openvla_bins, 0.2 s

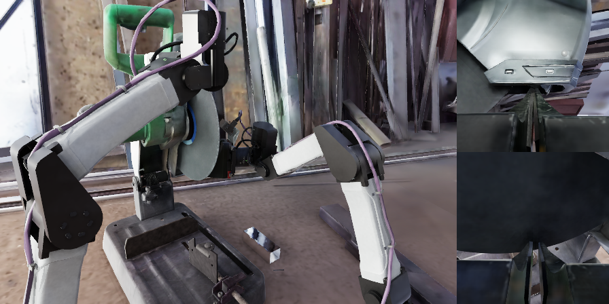R -77 54 817, -97 4 -25, -25 -28 93, 6. L -45 -198 679, -27 -33 90, 0 -94 -35, 0. Camera 577, 1 -94 -35

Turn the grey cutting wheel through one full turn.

134 122 142 128 127 128 19 128 128 128 128 128 128 0
